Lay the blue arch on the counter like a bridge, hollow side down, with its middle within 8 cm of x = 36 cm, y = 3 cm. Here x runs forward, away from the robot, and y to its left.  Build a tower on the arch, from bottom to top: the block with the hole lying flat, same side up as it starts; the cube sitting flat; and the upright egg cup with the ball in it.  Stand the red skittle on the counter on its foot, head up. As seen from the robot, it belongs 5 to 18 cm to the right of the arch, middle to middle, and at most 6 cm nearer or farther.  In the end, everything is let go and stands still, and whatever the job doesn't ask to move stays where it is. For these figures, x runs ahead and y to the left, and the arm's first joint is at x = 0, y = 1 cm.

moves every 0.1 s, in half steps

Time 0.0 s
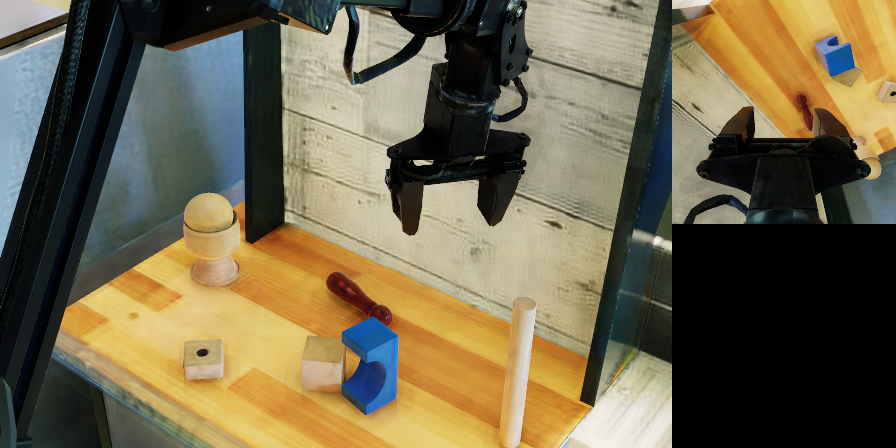C533 R518597398492599510404495473056

R489506504511494504478
R487514508525490506479
R476524514528488509489
R469522520528486509500
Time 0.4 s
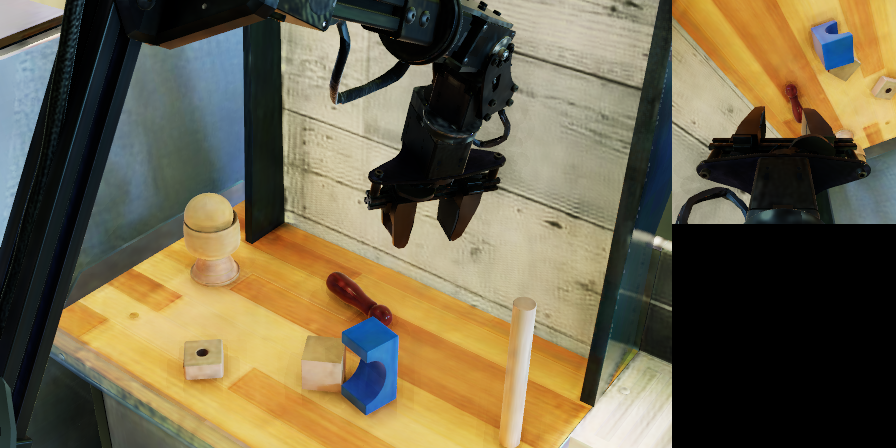C533 R513602401484596523407493463036

R468528524526484508500
R472536523524486510500
R473540529524486510500
R477540528524486508500
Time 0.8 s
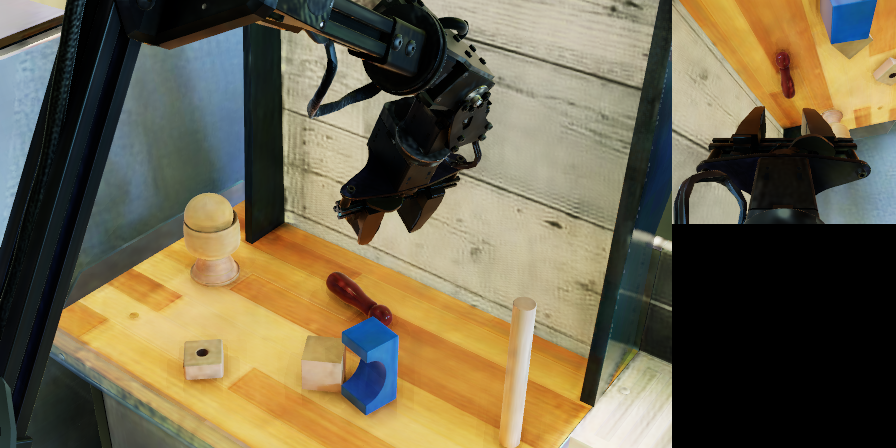C533 R506605407474588540413497450036

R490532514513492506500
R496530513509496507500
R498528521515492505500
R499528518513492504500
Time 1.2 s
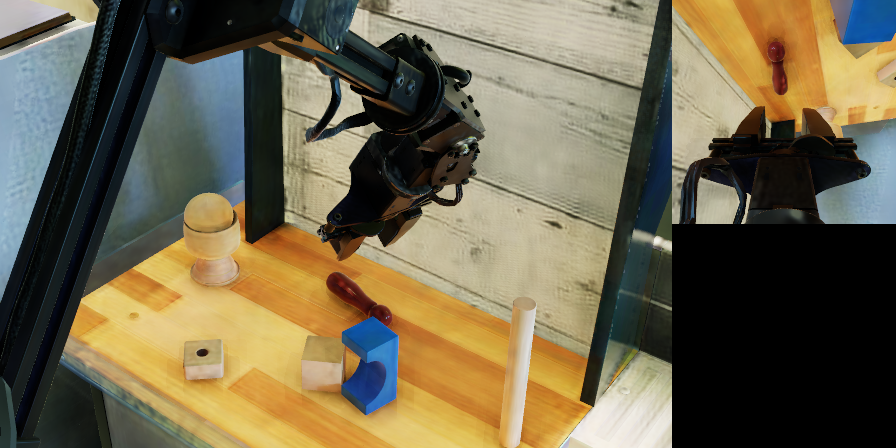C533 R503610410466583545418497443036

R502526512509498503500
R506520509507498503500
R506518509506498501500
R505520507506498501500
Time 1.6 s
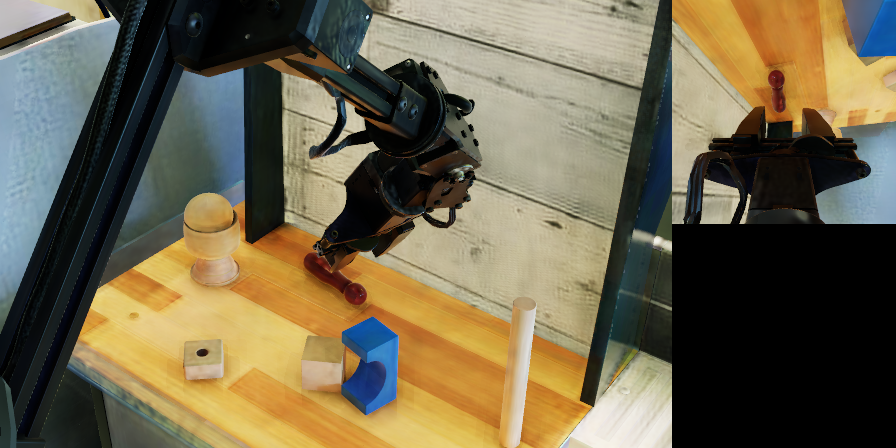C533 R501614411462580547420497440036

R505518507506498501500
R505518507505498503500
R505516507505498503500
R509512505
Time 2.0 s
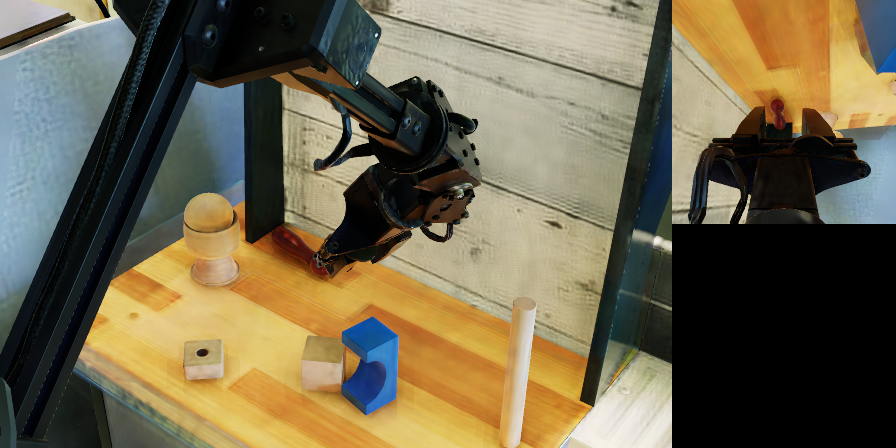C533 R501616413460578549421498439036

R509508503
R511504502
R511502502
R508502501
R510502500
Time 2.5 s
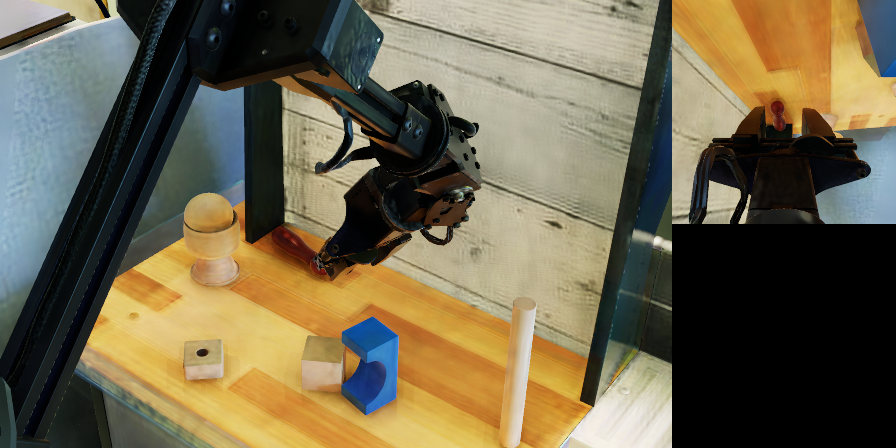C533 R501617413460578549421498438036

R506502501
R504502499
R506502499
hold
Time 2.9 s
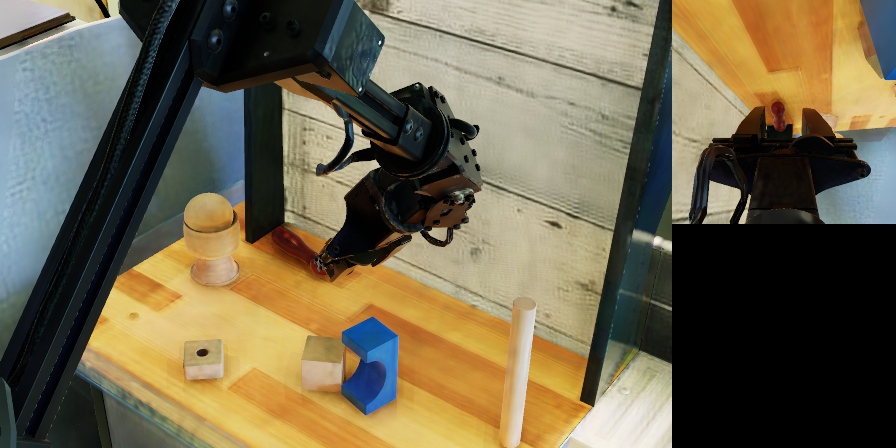C533 R501617413460578549421498438036

hold
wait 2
R484492515509512503495
R468484528517524507495
R470498538517522507500
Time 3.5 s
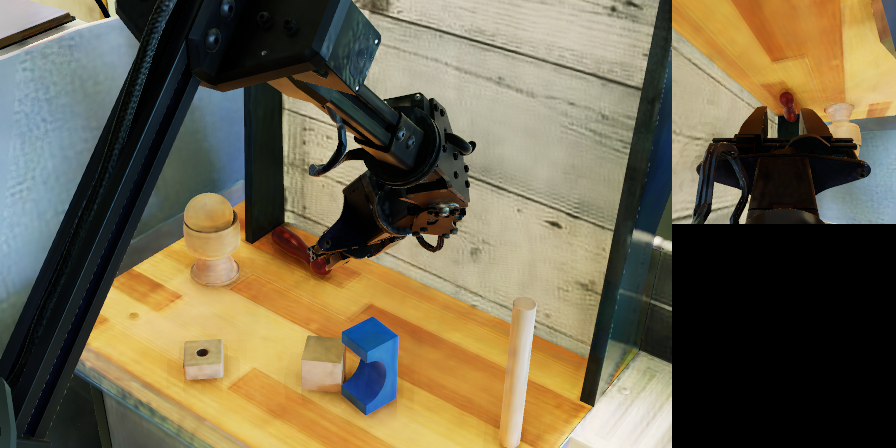C533 R500616418463571560415499448032

R468516538512514508500
R476518537511512506500
R483516517505506503500
R489526504
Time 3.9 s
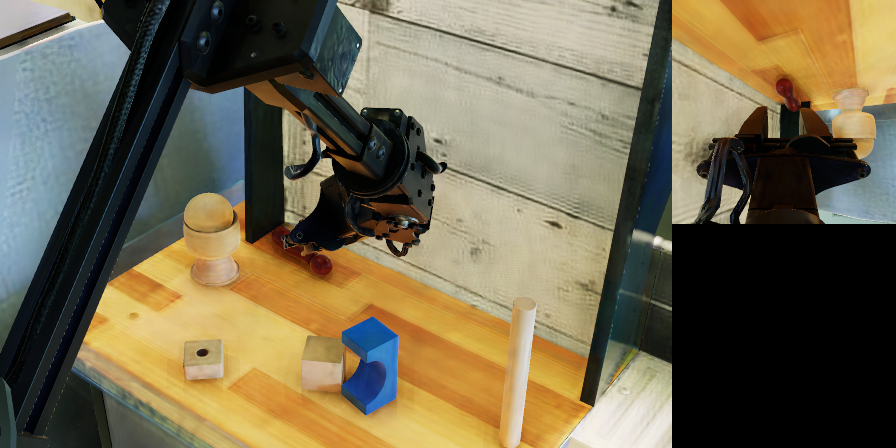C533 R496618423464565567411499454031

R493526505
R495526505
R495522505
R495518505
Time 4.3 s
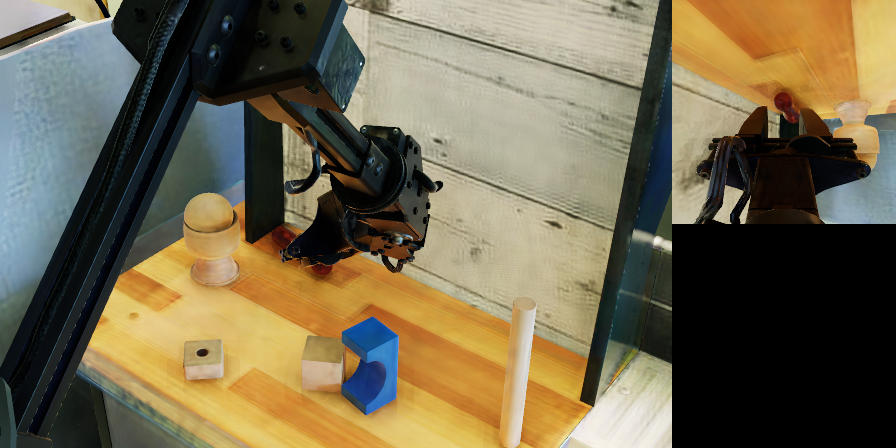C533 R495622424464565567411499454031

R493516505
R495516505
R495516505
R496512503
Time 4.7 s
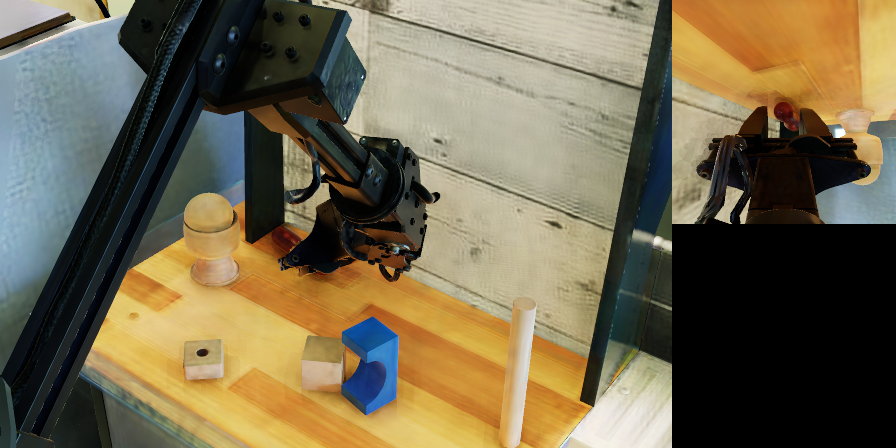C533 R495624425464565567411499454031

R496508501
R498502500500500500468
R498502500500500500468
R498502500500500498483
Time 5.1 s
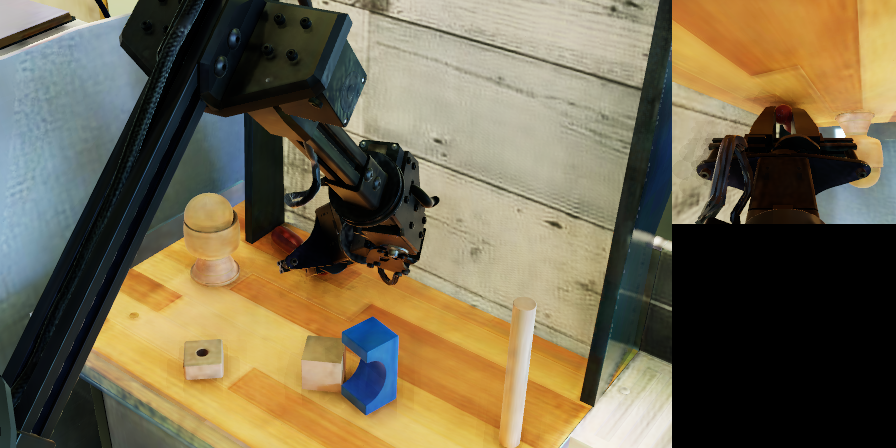C533 R495625425464565567411499454017

R498502502500500498484
R498504500500500500484
hold
hold
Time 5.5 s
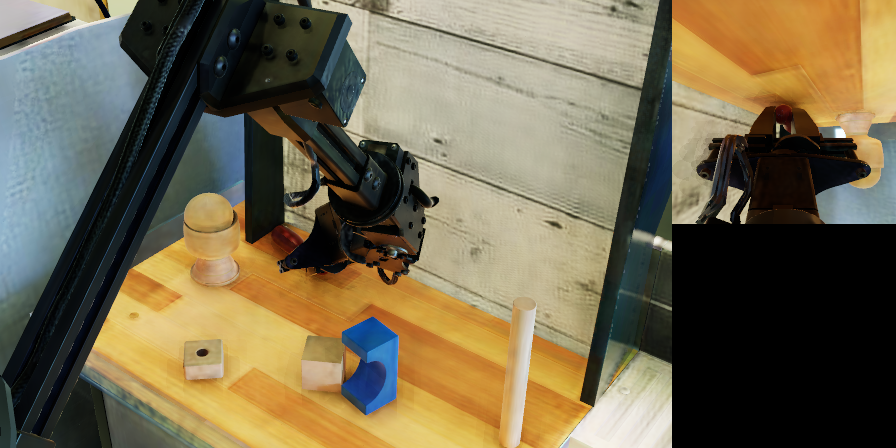C533 R495625425464564568411499454017

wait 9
R499486496493502495490
R503470491486502492490
R506460487480504487490
R509462482475506482490
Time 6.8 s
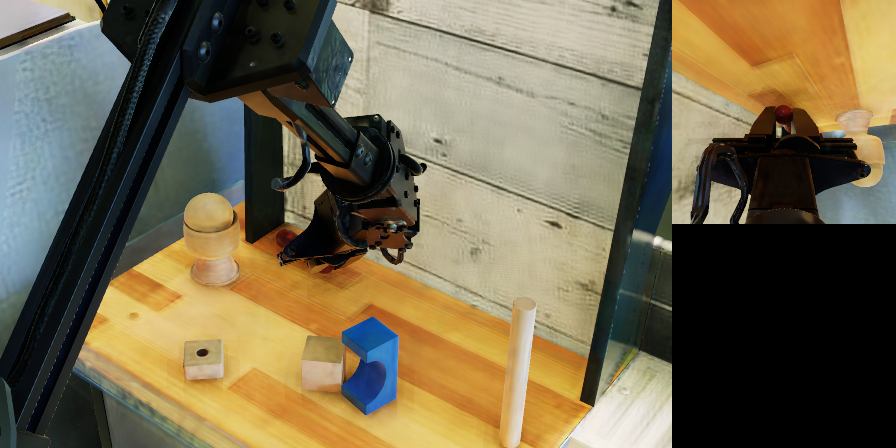C533 R496623423471575560409498458017

R512456478475506482490
R511456472473504482490
R518456473473504482490
R523456472475506482490
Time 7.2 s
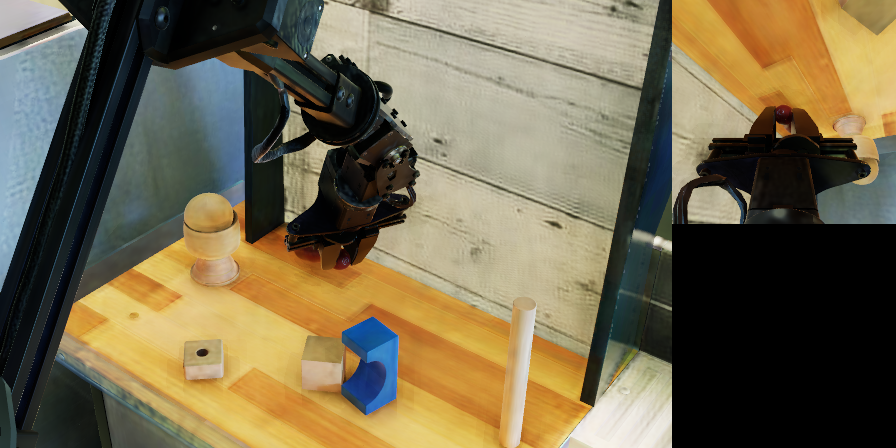C533 R499618416484589542407501462017

R525460469475504482490
R529464467473504482490
R538468461471508483490
R545470458471510483490
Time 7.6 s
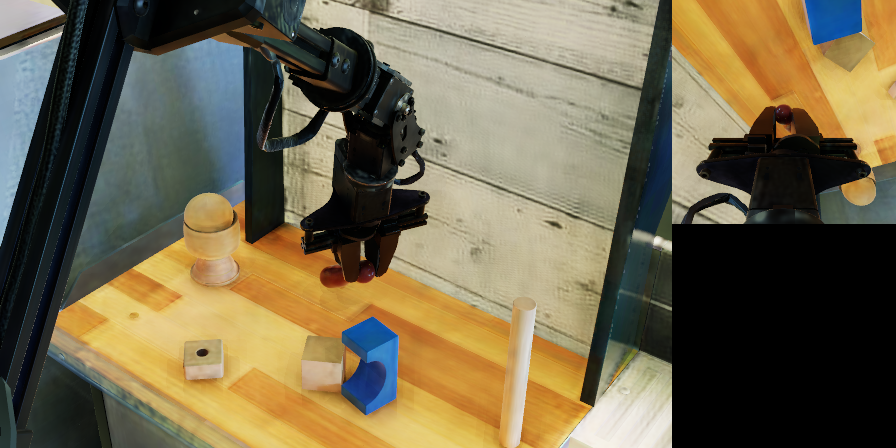C533 R504615407495598519407502464017

R548470459473508482490
R548472459473508482490
R547478457471508483490
R547484455469508483490
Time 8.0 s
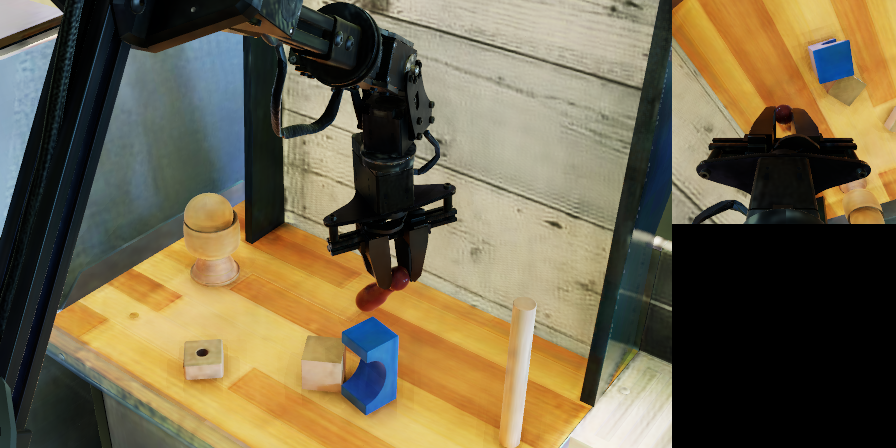C533 R511611399507600497407506464017

R553488454469510483490
R553490454468508481490
R555492454468508481490
R553498454469510483490
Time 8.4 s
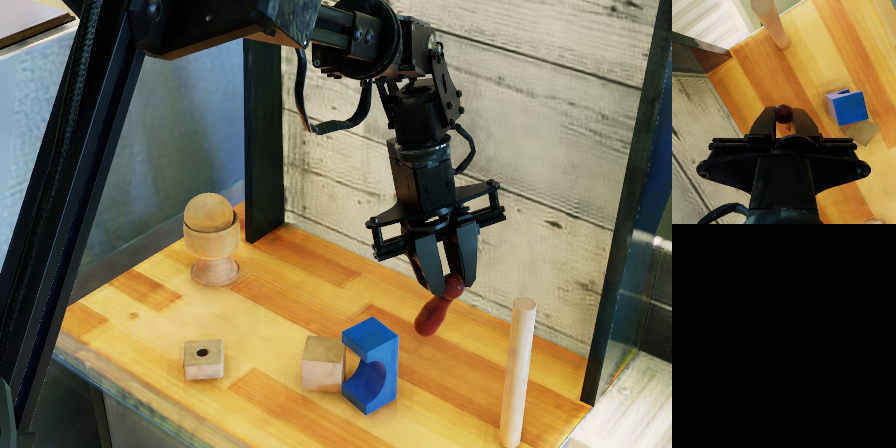C533 R520608392520595476407510464017

R553500456469510483490
R553504456469508483490
R535504470482508489490
R528506473482508489490
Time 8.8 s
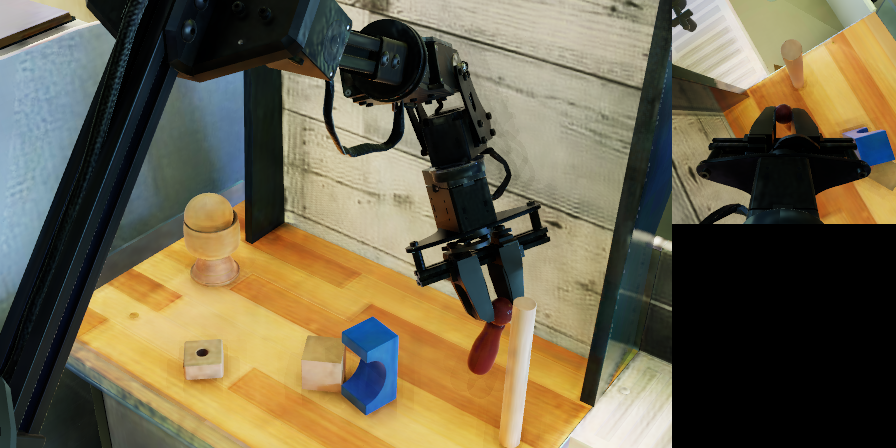C533 R527609386528587459408513464017

R534504472475506486490
R530504476480506489490
R523510482486506490490
R520512484488506492490
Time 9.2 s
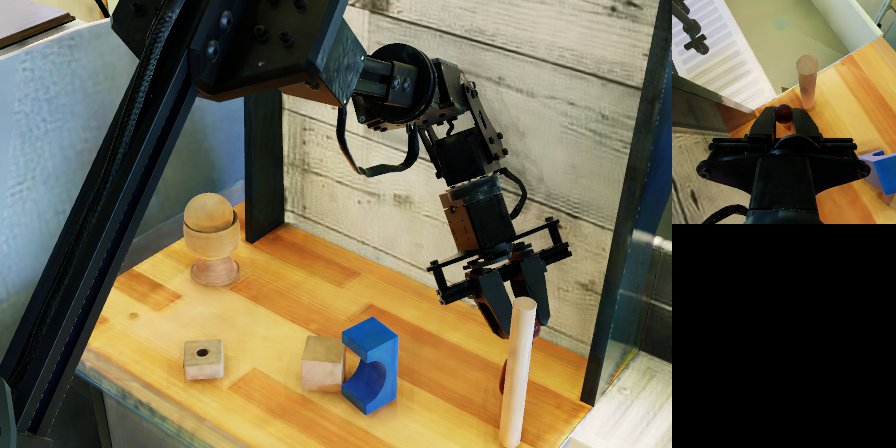C533 R531611383533579449408514463017

R516510487491506493490
R514510487493504493490
R512508490495504495490
R509508494499504496490
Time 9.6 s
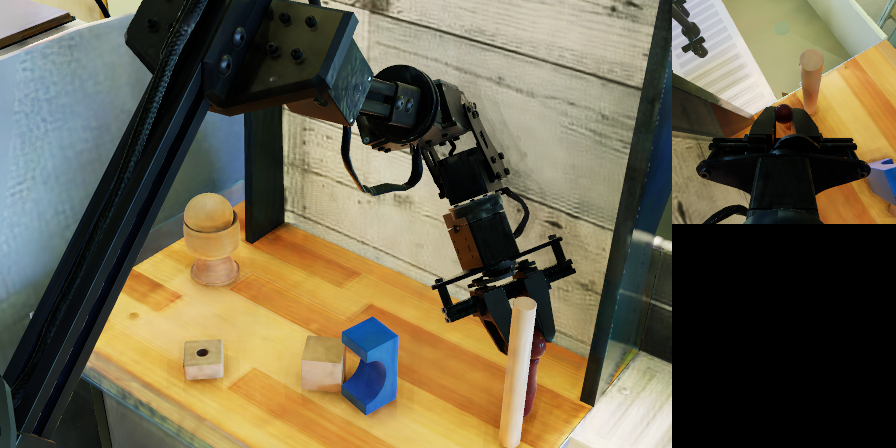C533 R532613382534577446408514463017

R509510494
R509506494
R507504495
R507504493
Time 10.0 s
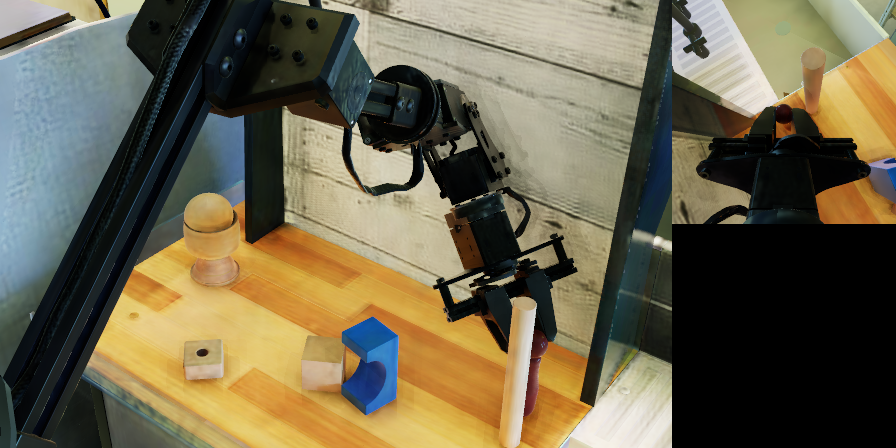C533 R533613382534577446408515463017

R507504493
R507504493
R507502493
R505502493
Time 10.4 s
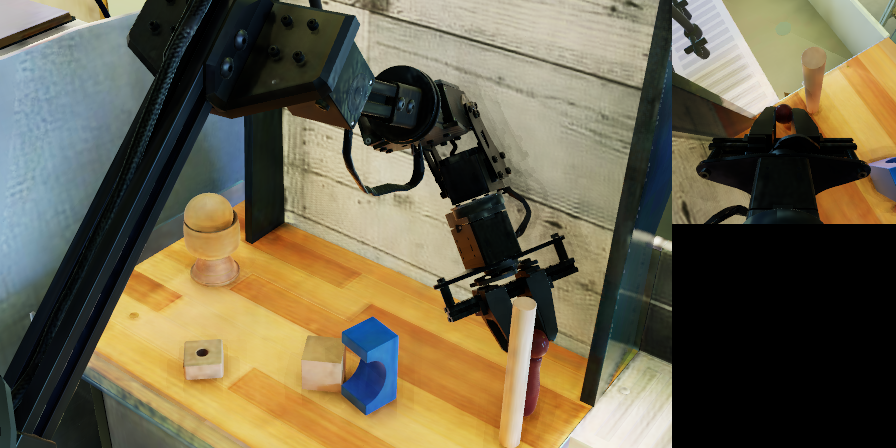C533 R533613382535576446408516464017

R503502493
R503502493
R504500497
R502500500
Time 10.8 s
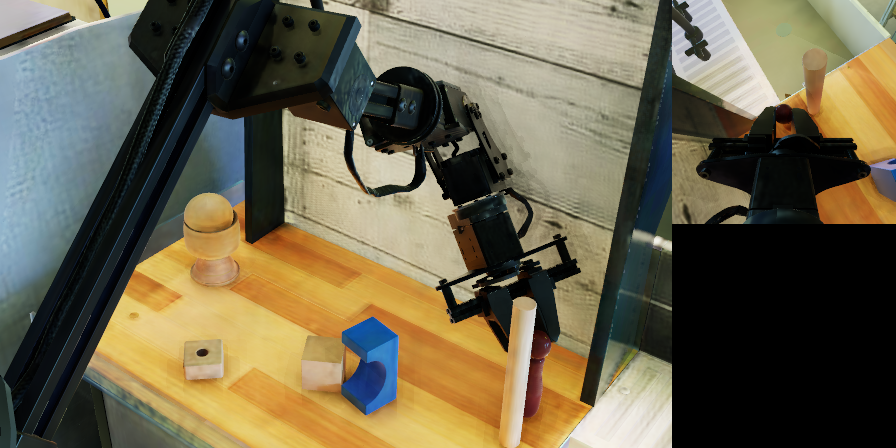C533 R533613382535576445408516464017

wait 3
R500500500500500500526
R502500500500500500526
R500500500500500500519
R498494502
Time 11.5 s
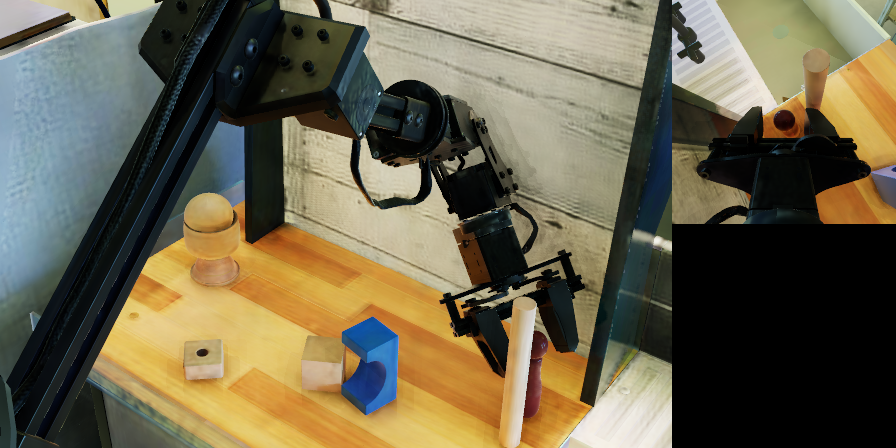C533 R534616381533575443407515465041

R497492507
R499492506
R499496504
R483472521502498500500
R470450538502496502500
R455444534508506501500
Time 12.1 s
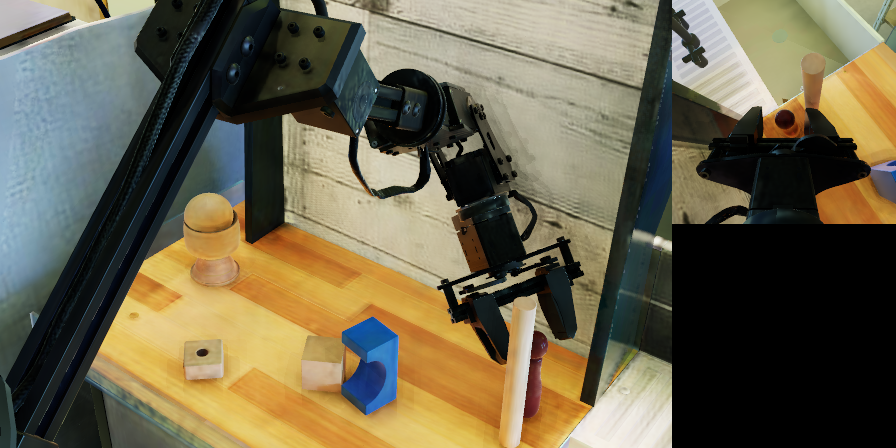C533 R532612382533575443407515467041

R444442530517516495500
R443456520520526499500
R447470511517530503500
R463484496511534504500
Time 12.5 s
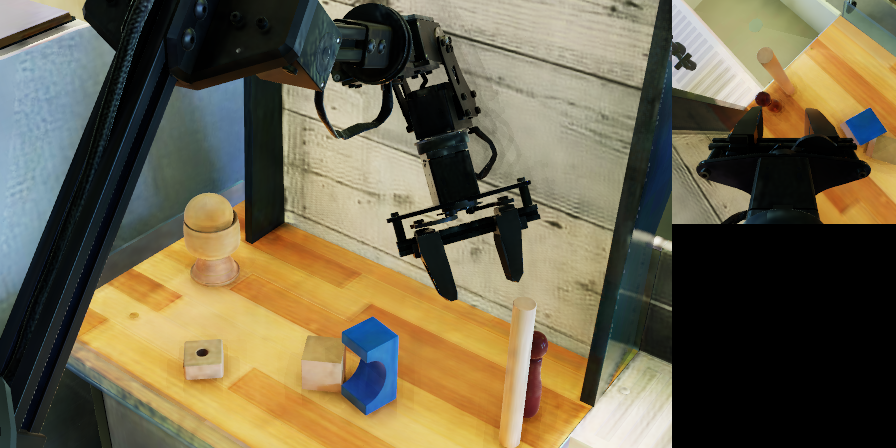C533 R523604387524582448403521489041

R476490490509536507500
R477494494509536507500
R477494496509538507500
R477496498509536507500
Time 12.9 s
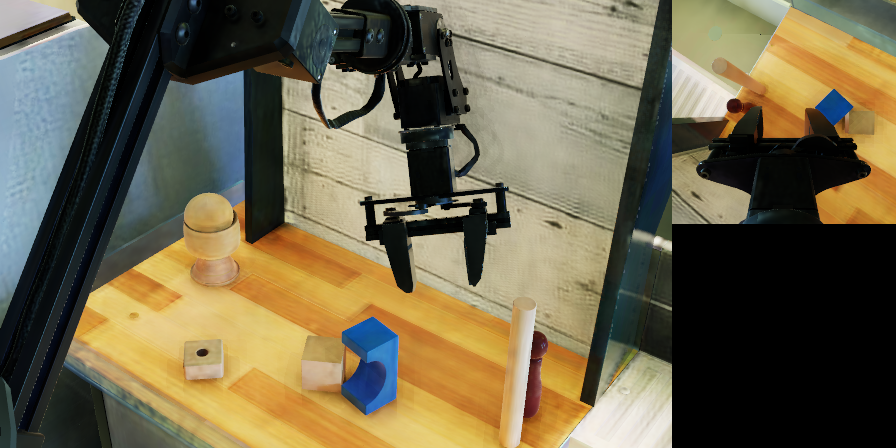C533 R516604388508587451403517514041

R482496499509536507500
R485498496508536509500
R485502495506536509500
R487502496505538507500
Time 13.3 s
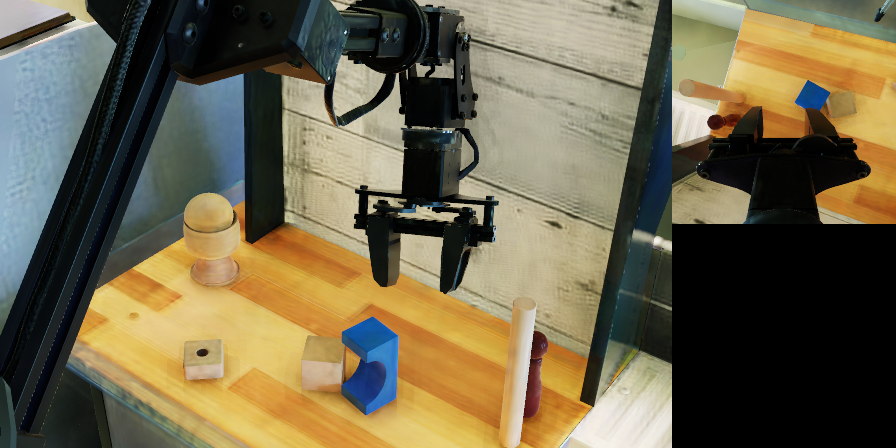C533 R513605389492590457409511540041

R489504496505536507500
R491506497506536509500
R491506497508538509500
R493508495505538507500
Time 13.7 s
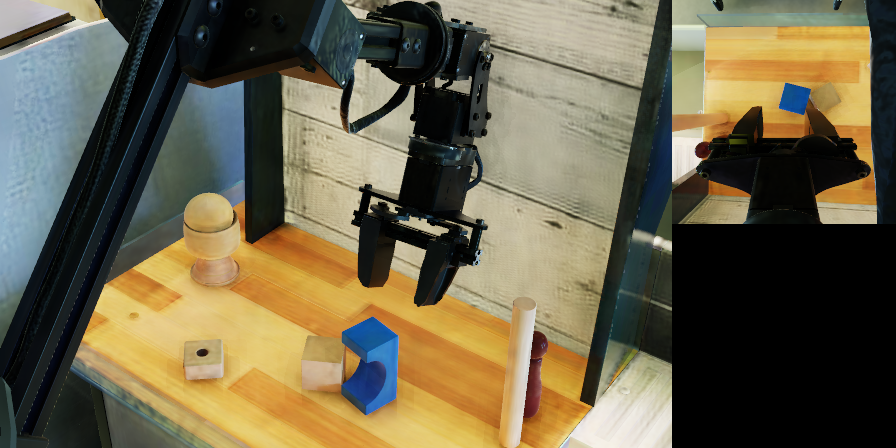C533 R510606389476590464423505563041

R495508495505538507500
R497508496505530505500
R499510496505524505500
R499510496505520505500
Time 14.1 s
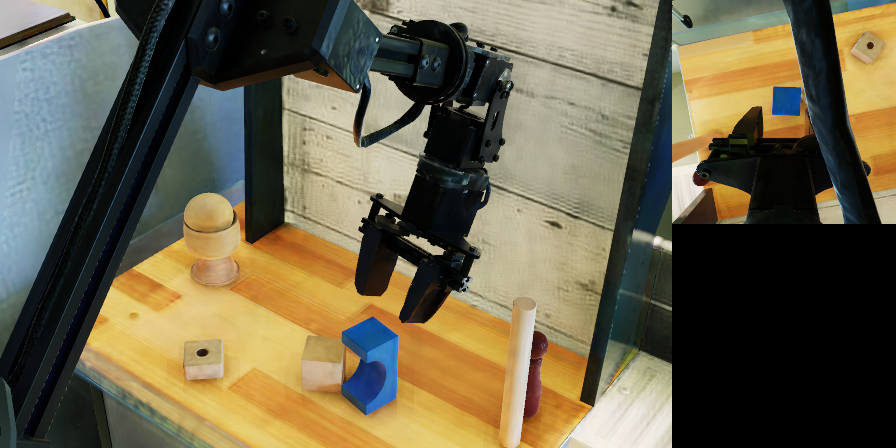C533 R509609389467590472437501577041

R501504496502512502500
hold
R500494502
R500496500
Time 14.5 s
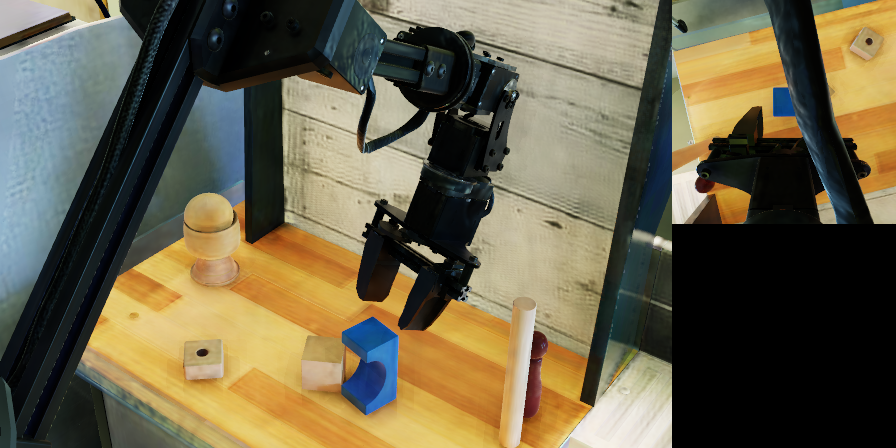C533 R509609388466590474439500579041

hold
hold
hold
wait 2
R491518497498498502500
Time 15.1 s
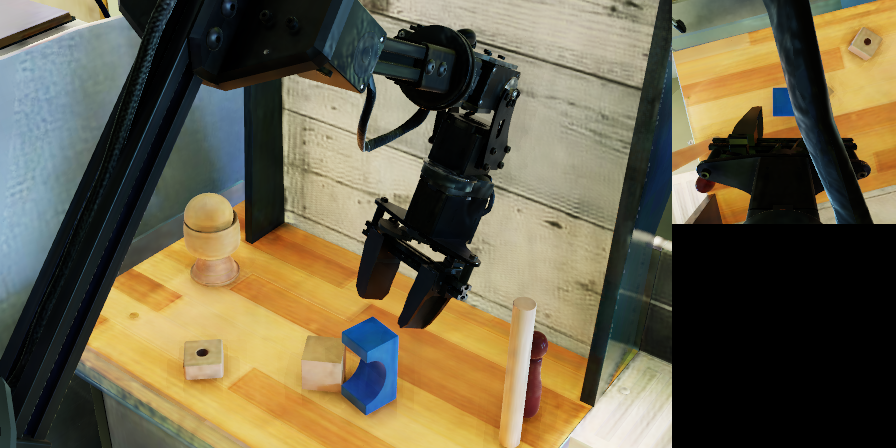C533 R509609388466590474440500580041

R483532497498494502500
R483532497496494503500
R485528496
R489526496
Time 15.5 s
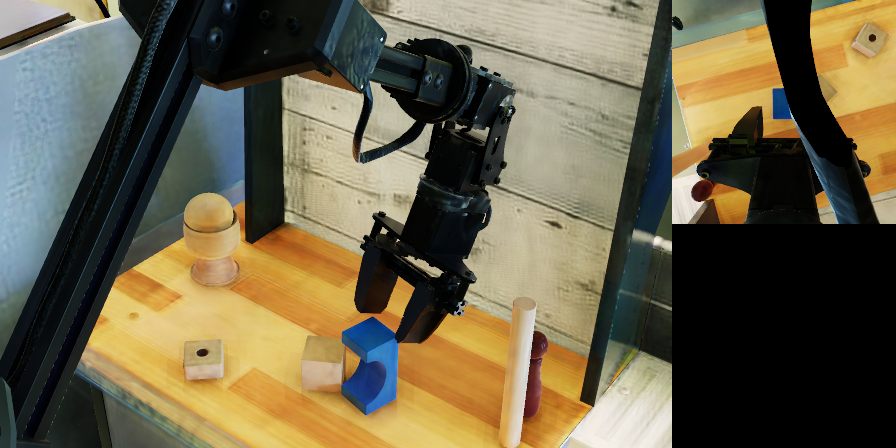C533 R508612388467591475440500580041

R489526496
R489524496
R491518497
R491516497
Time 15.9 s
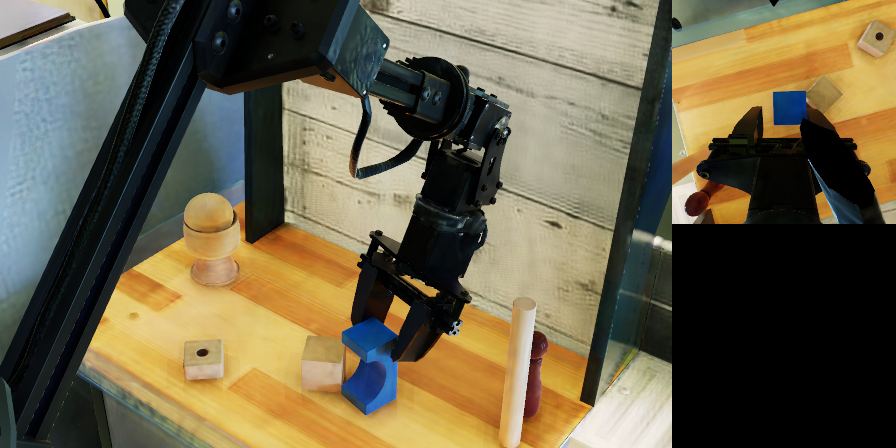C533 R508615387466591475441500581041

R491518497
R489520498
R490520500
R492514499
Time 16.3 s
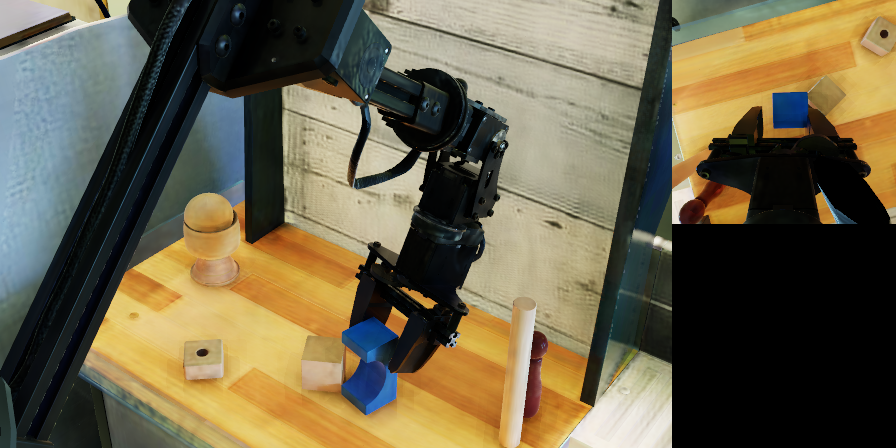C533 R507618386466591475441500581041

R492510499
R492508499501496504460
R494508501500496502460
R494508501498496502472
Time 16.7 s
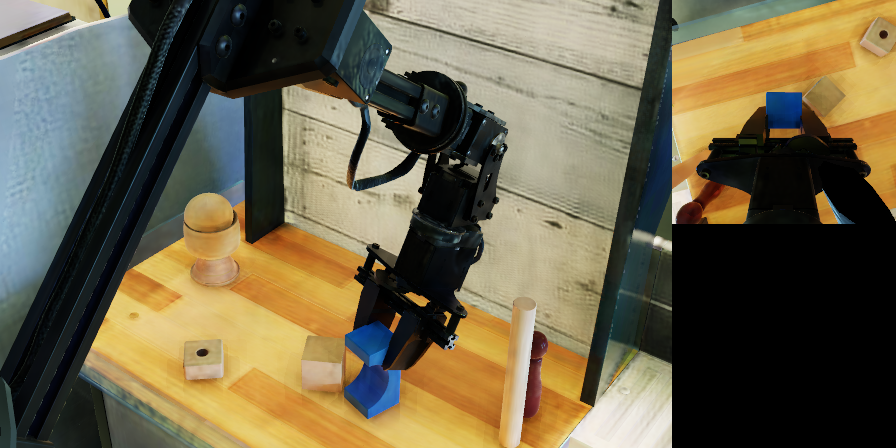C533 R507618387466591476441499581029

R494506499498496502472
R496504501500496500472
R498504498
R496504501
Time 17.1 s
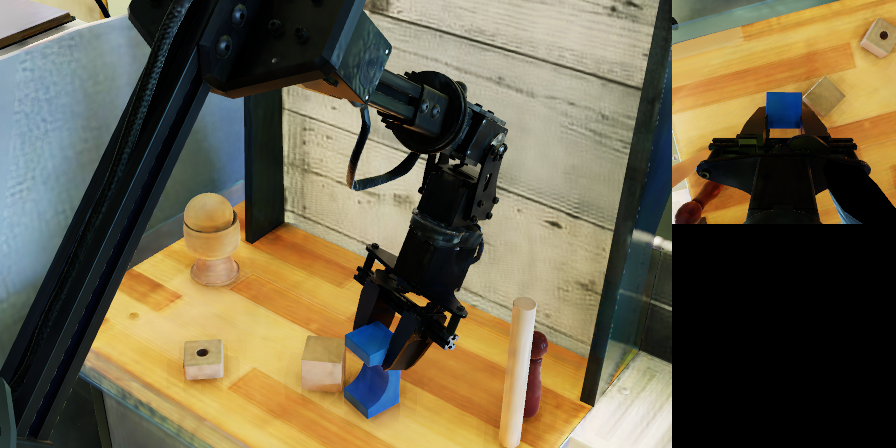C533 R507618387466591476441499580029

R496502501
R498504498
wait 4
R508484499500504490490
R513468496499508480490
R512468500499514472490
R511472504500516465490
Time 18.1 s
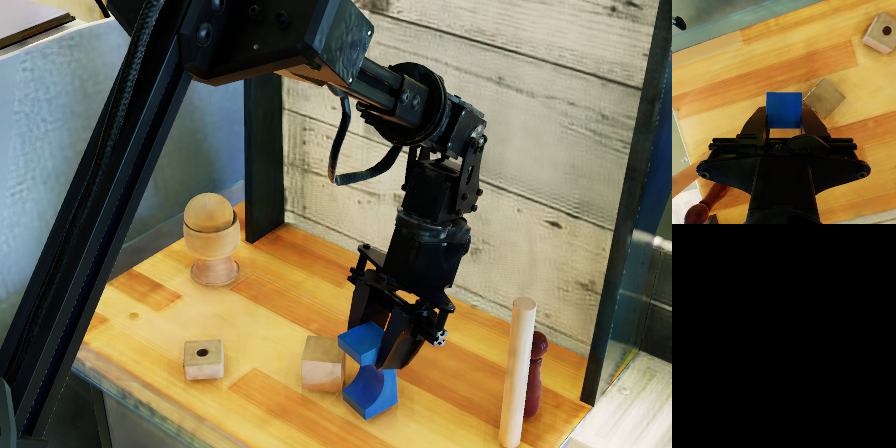C533 R506618386474593475445508583029

R515476505501518461490
R515476505501518461490
R513476506502516463490
R514478508502518463490
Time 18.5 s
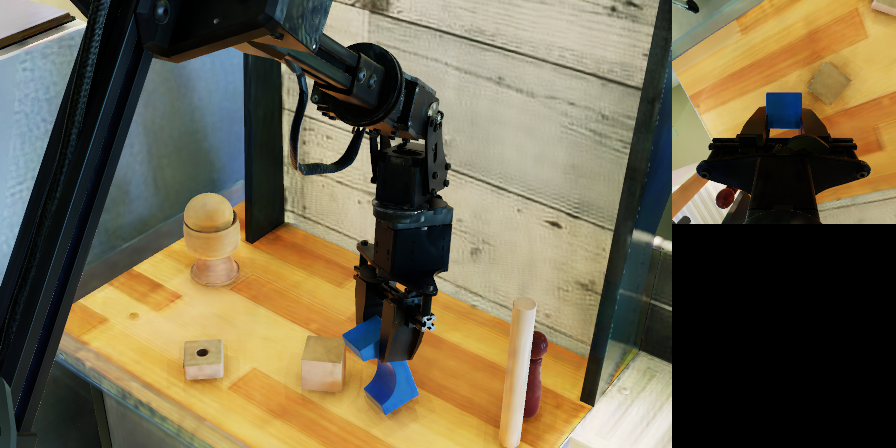C533 R508617386497597474459522589029

R514478508504518465490
R512478510504518465490
R514480510506520464490
R514480510506518464490
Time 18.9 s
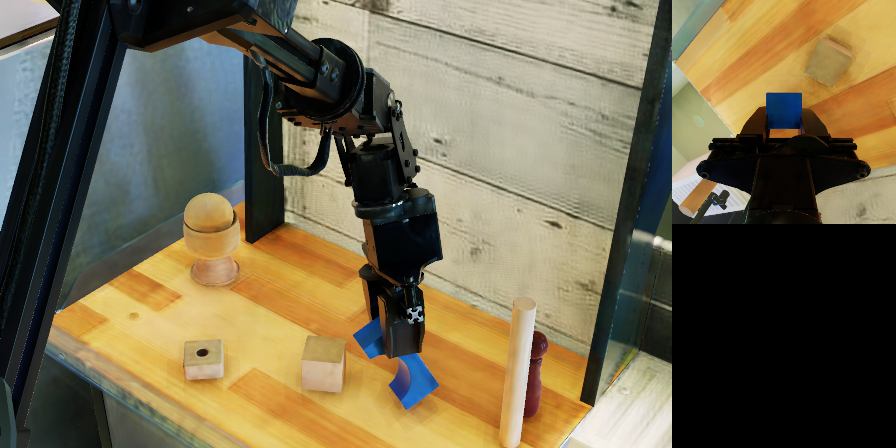C533 R511616387517595473477531593029

R512484510504518465490
R510490510502518467490
R510488512504520467490
R512486512504520465490
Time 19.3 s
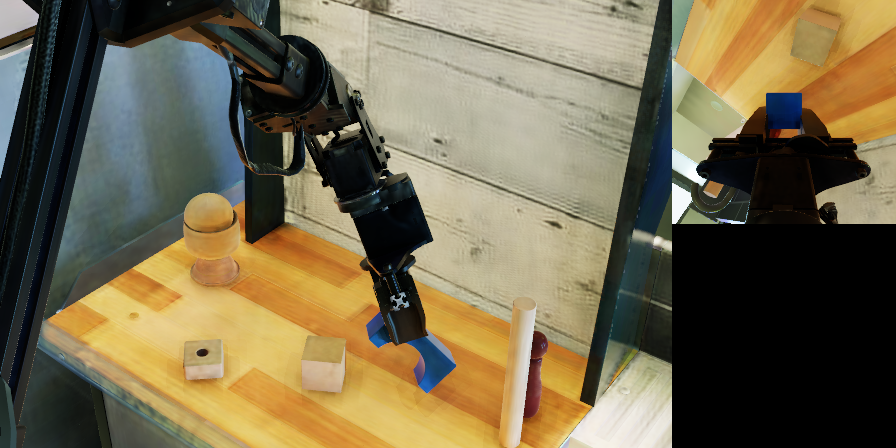C533 R513614389537589472497531595029

R512486512504520465490
R510490510504520465490
R510492510504522465490
R513490514504522467490
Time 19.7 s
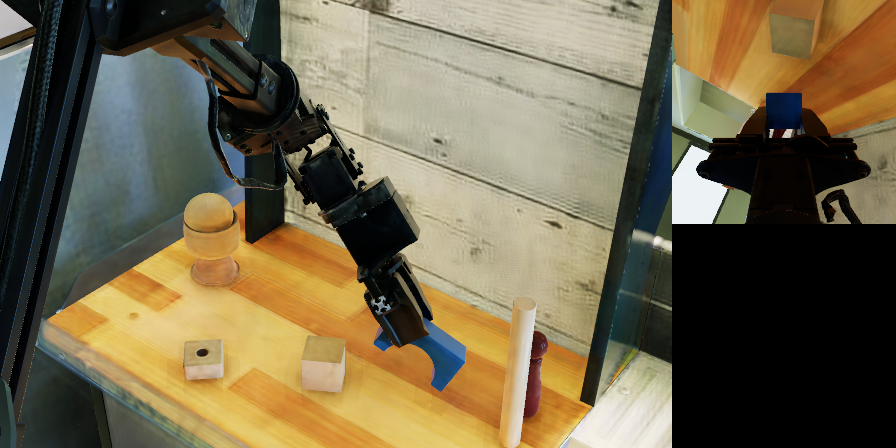C533 R515615390553578466518529594029

R513492514504522467490
R512494512504522465490
R512496512506522464490
R510498512506524466490
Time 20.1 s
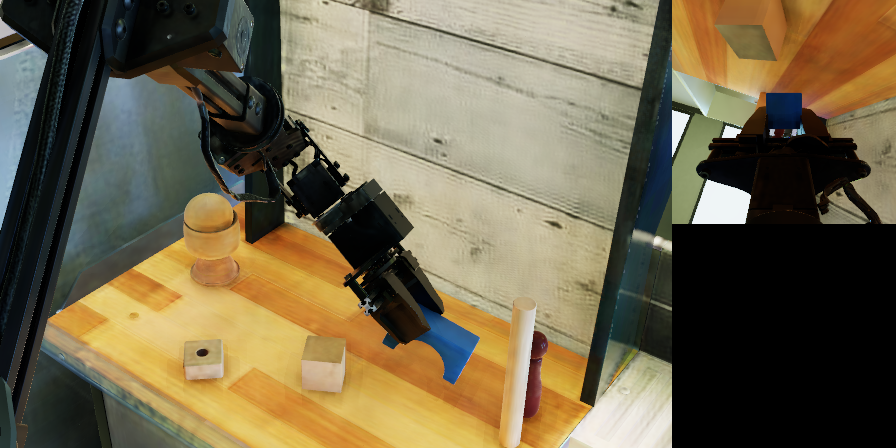C533 R516616392564565458537522590029

R508500513504524467490
R512502512504524467490
R510506510506524466490
R511510506506524466490
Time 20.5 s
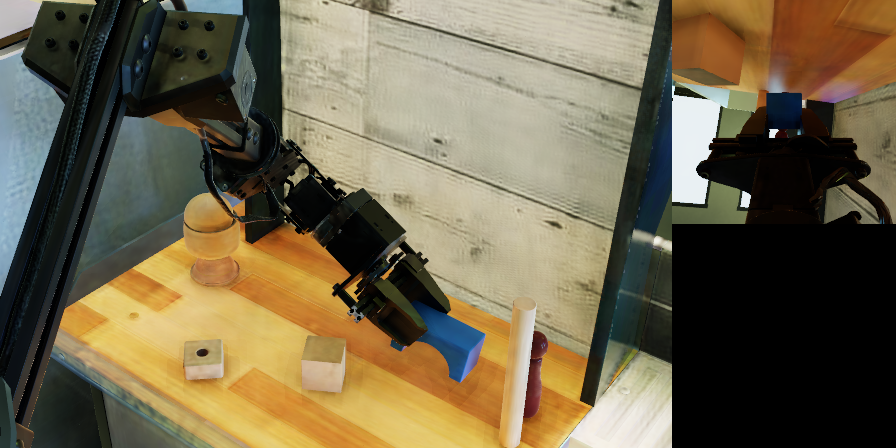C533 R518618394570551449554510583029

R509512505504520475490
R509512503503514483490
R506510501504510487490
R508502501504510487490
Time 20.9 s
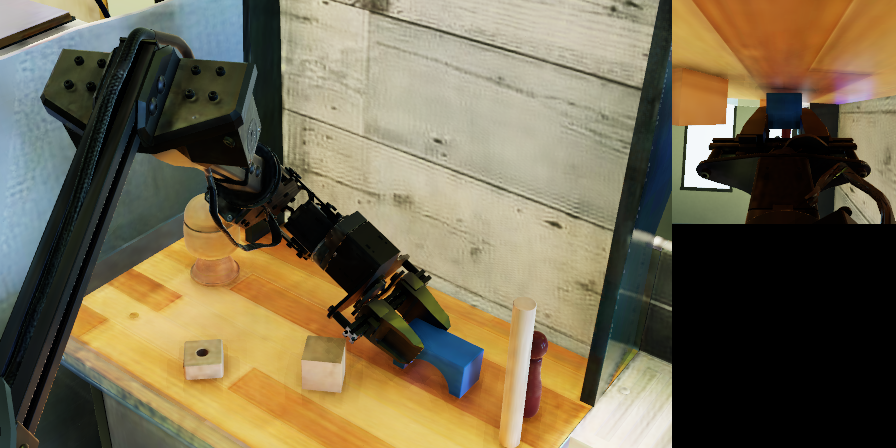C533 R518622394570544444561505579029

R509500505507506491490
R509504503505504495490
R509504503506504497490
R508504501506504497490
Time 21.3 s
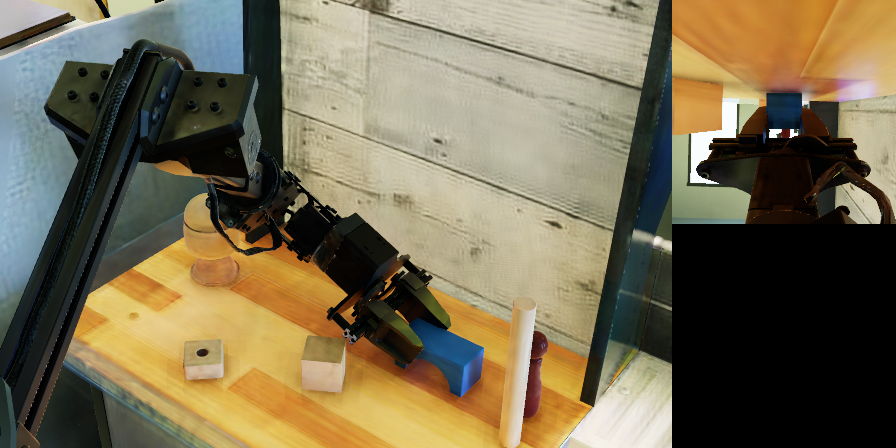C533 R518622395571541443561502579029

R506500501506504497490
R508500501506504497490
R508500501506502497490
R508500499
